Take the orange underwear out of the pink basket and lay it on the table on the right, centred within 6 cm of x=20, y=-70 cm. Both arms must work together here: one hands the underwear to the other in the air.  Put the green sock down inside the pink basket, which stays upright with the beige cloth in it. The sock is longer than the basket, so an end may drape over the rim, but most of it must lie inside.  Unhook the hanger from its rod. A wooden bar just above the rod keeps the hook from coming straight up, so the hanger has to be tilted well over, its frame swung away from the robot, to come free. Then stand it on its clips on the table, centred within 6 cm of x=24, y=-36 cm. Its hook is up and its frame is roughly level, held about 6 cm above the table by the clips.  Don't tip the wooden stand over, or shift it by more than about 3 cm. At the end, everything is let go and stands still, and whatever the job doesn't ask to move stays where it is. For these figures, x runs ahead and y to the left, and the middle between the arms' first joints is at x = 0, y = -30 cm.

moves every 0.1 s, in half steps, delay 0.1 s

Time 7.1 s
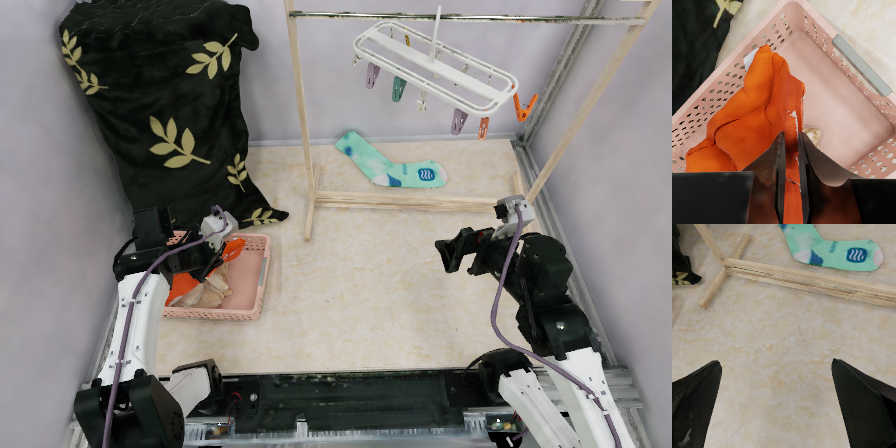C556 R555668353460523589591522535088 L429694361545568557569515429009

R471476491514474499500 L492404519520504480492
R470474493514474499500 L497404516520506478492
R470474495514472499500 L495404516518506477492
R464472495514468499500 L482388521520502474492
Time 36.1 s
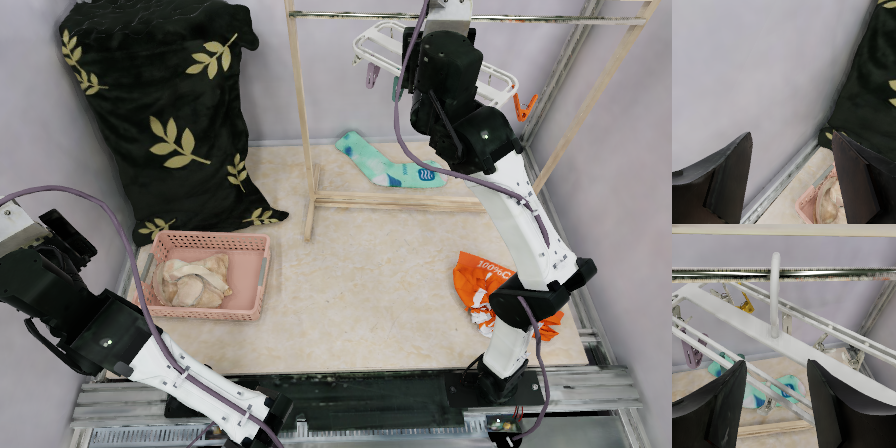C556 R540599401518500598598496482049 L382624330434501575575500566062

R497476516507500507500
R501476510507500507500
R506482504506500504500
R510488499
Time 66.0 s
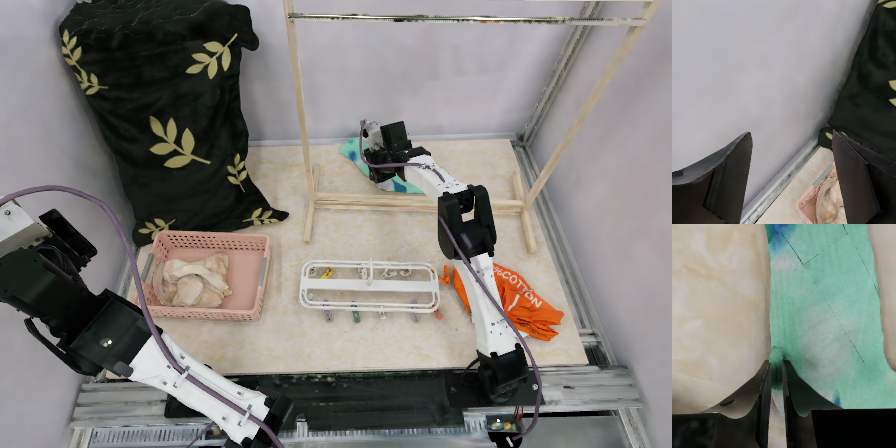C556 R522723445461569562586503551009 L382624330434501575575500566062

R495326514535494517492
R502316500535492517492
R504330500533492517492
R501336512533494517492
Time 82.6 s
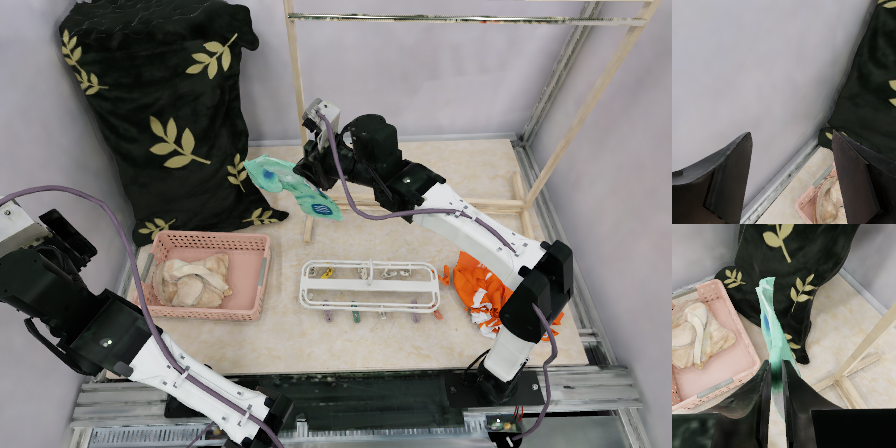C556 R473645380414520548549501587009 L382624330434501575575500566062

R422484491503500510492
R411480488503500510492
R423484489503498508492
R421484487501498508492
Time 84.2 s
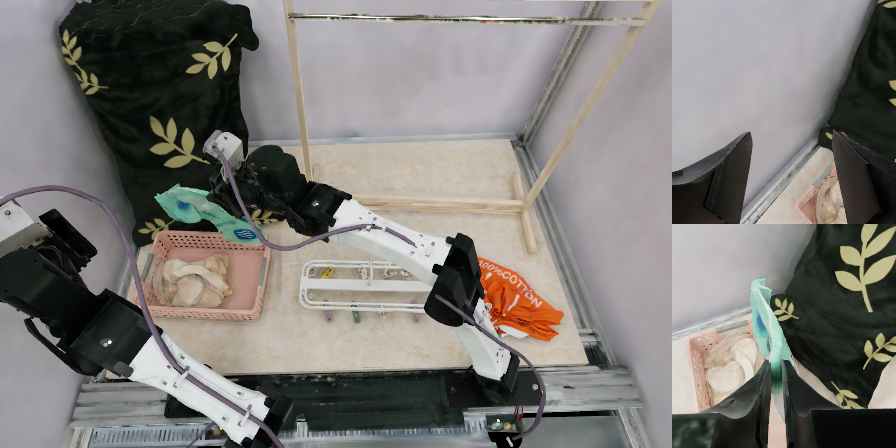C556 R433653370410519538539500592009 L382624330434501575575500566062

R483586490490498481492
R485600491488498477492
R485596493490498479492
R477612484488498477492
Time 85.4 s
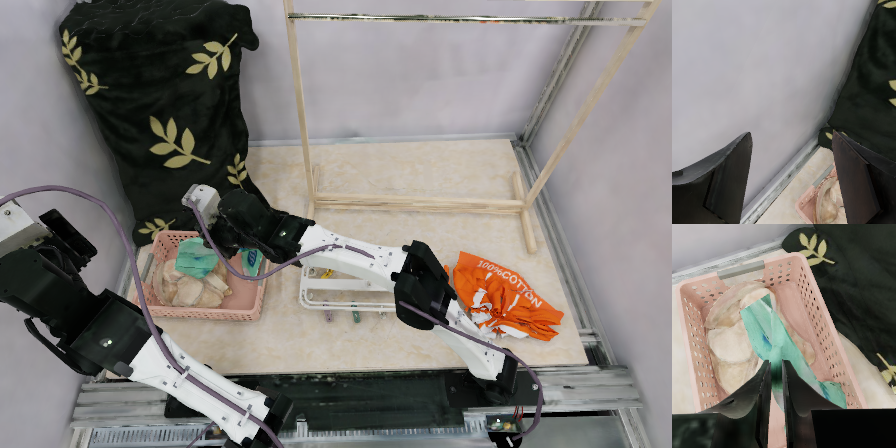C556 R423684362414539532535501594009 L382624330434501575575500566062

R464568475497502494492
R458568474496504496492
R450580472
R447580467
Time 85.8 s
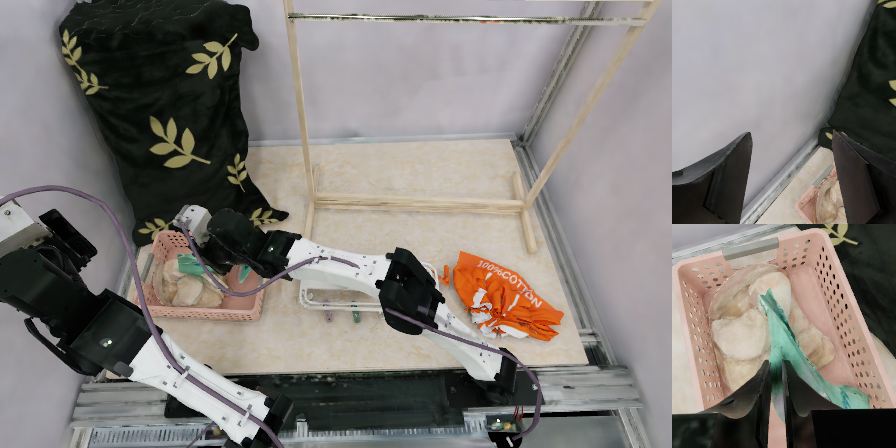C556 R419694357416544531534500594009 L382624330434501575575500566062

R450574472
R461546485500504504492
R465524491501506508492
R468512495501506510492
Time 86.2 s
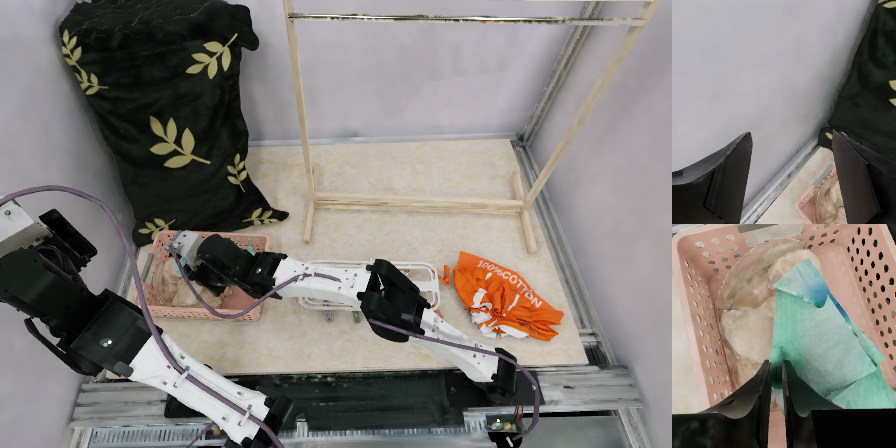C556 R414708352417548530534500594009 L382624330434501575575500566062

R466512495501506510492
R469520491499504508492
R471524489499502506492
R477524490
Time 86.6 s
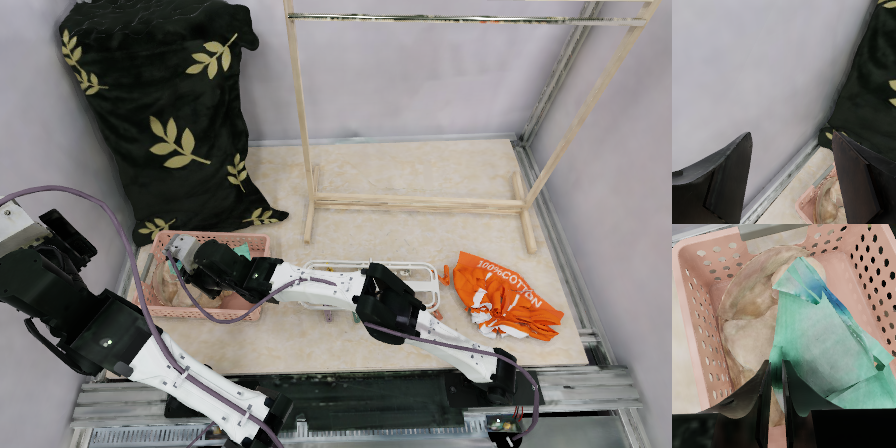C556 R411710351416545531535500594009 L382624330434501575575500566062

R477518490
R477516492499504506492
R477516492499504506492
R479516492
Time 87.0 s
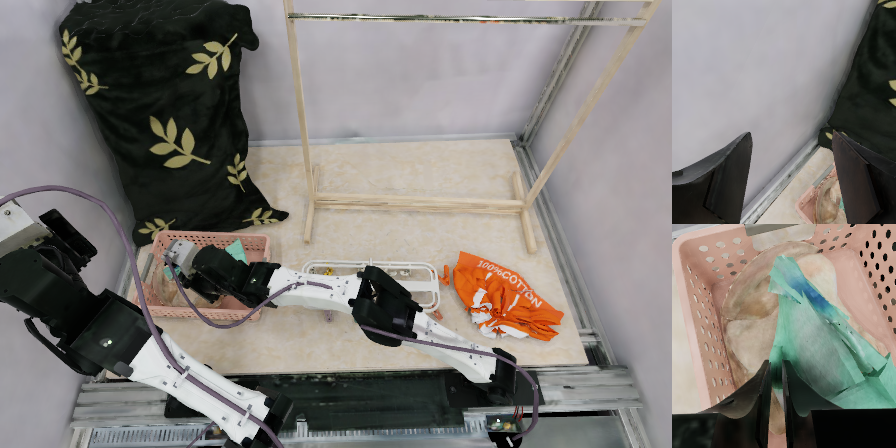C556 R410711350416545531535500594009 L382624330434501575575500566062

R482514494498502504522
R486510497498502504522
R488506499498504504519
R490506499
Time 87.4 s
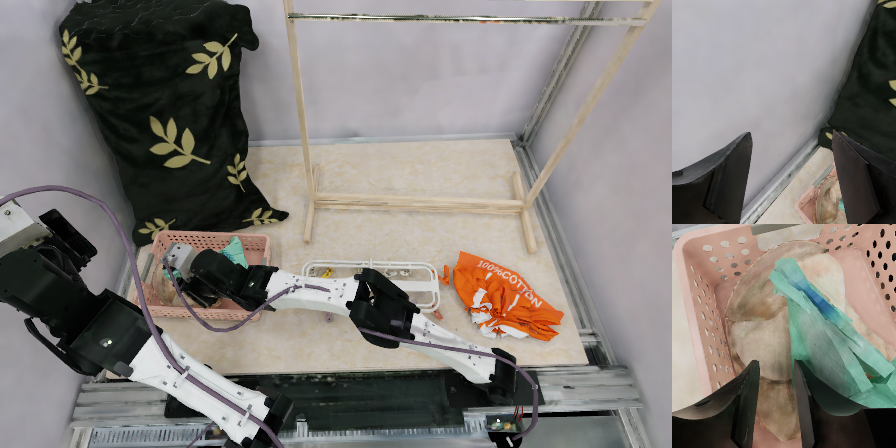C556 R409713349416544531534500594029 L382624330434501575575500566062

R490506501
R492506501
R494506499
R498506500
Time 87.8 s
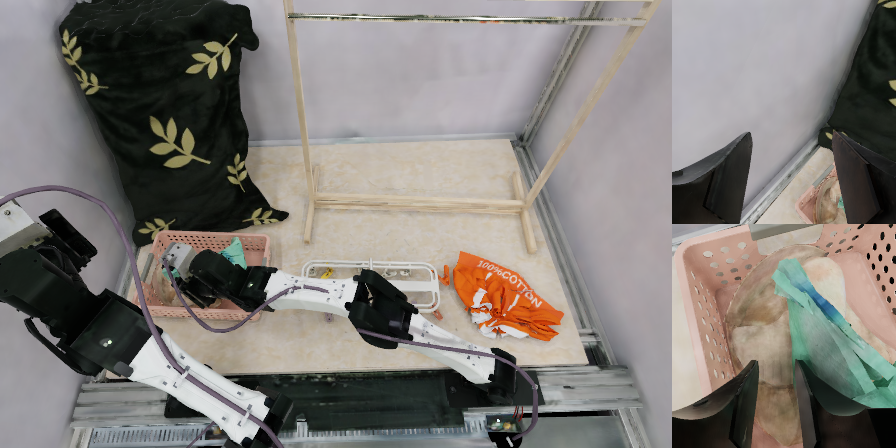C556 R407713350416543532536501593029 L382624330434501575575500566062

R500506498
R500506498
R500506498
R500506498
R500504498
R502504498
R502504498
R502504498
R502504498
R502504498
R502504498
R502504498
R502478498502498502500
R502452498503498508500
R506424497505498510500
R510396495507498513500
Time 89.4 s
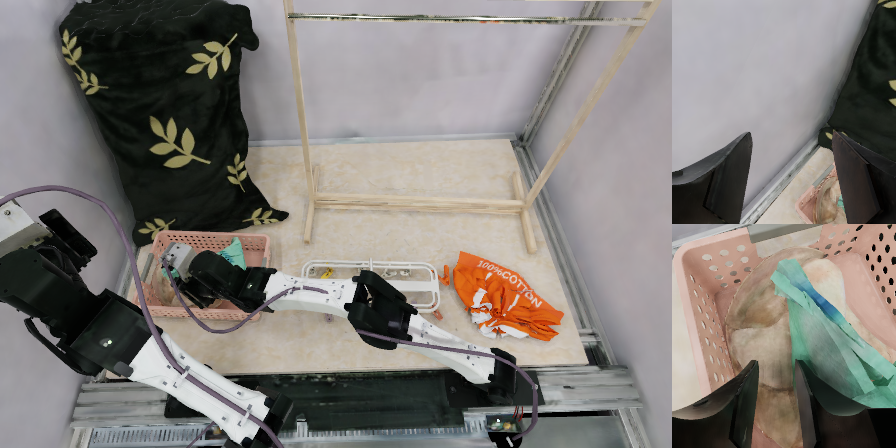C556 R407713350415542533537501593029 L382624330434501575575500566062

R531370489505500508513
R548344484503500506513
R543356488503500506522
R554350485502500504513
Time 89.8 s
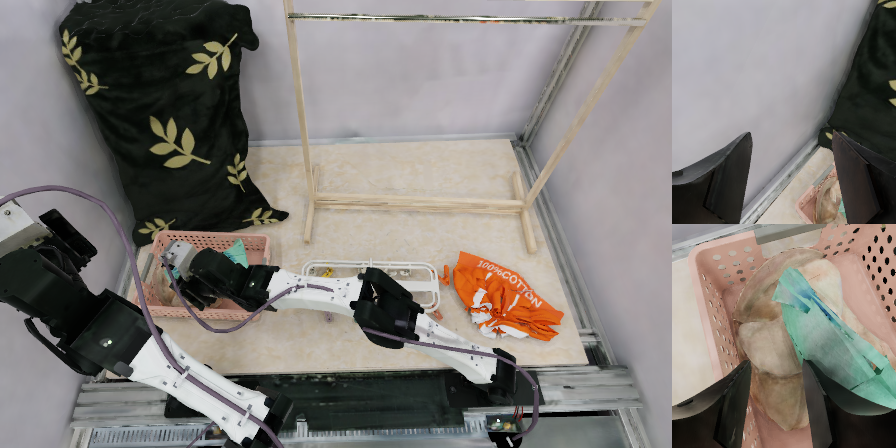C556 R410706348416543532536501593043 L382624330434501575575500566062

R564364479500500498509
R560410481499500492500
R545434486499500494500
R529456492
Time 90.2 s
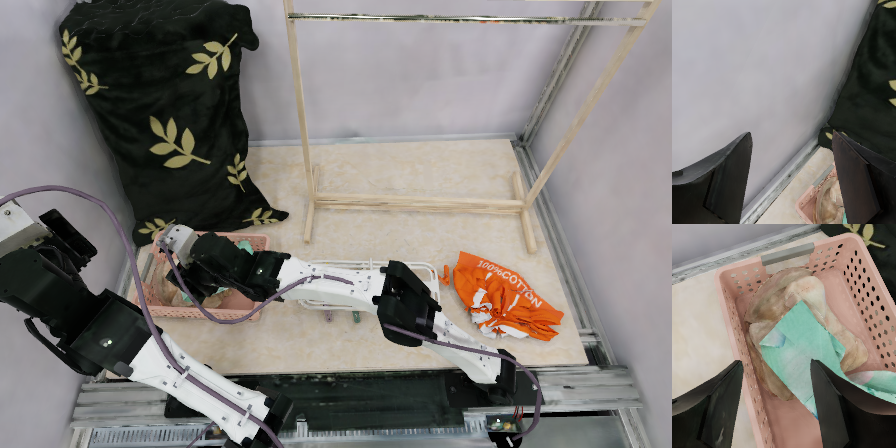C556 R416689346415542532536501593054 L382624330434501575575500566062

R522472496
R520472496
R518468498
R514464497
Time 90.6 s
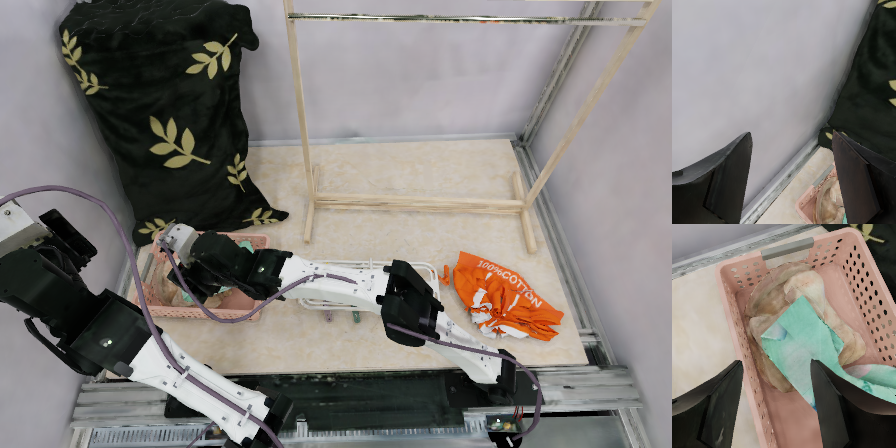C556 R417691345416545532536501593054 L382624330434501575575500566062

R510458499
R504464500501500506500
R500480502
hold
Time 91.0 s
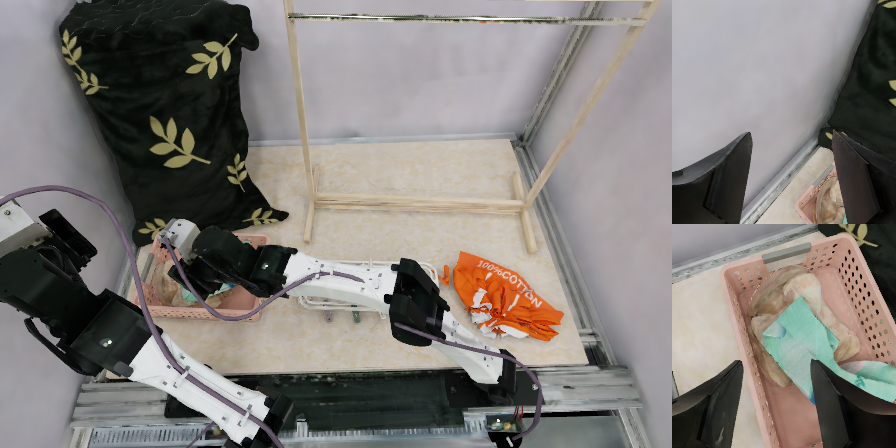C556 R419685345416543532536501593054 L382624330434501575575500566062

R498514502
R496514502
R496514502
R498514502
R498514504
R498514502
R498512502
R496512502
R498512502
R498512502
R496512502
R498510502
R498506500
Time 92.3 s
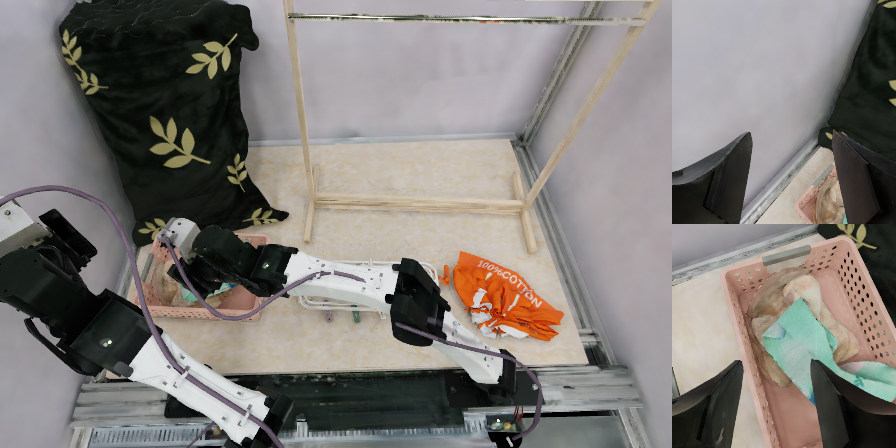C556 R419685345416543532536501593054 L382624330434501575575500566062

hold
R498492500
R500492500
R500492500
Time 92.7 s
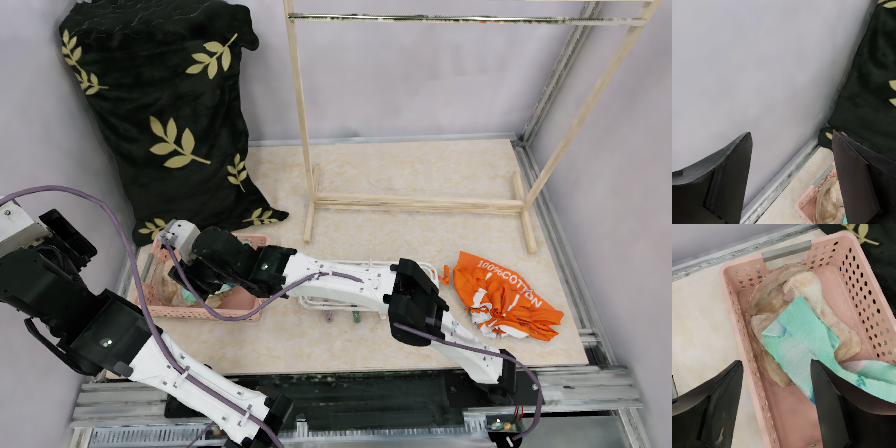C556 R419687345416544532536501593054 L382624330434501575575500566062

R500492500
R500492500
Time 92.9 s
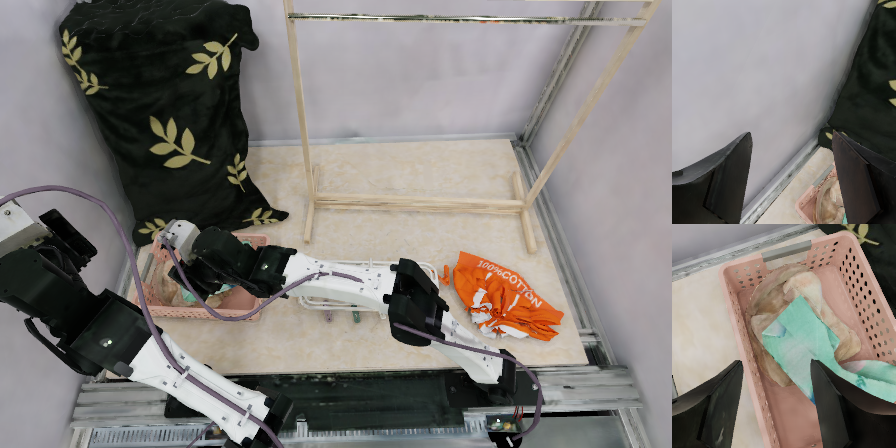C556 R419687345416544532536501593054 L382624330434501575575500566062

done
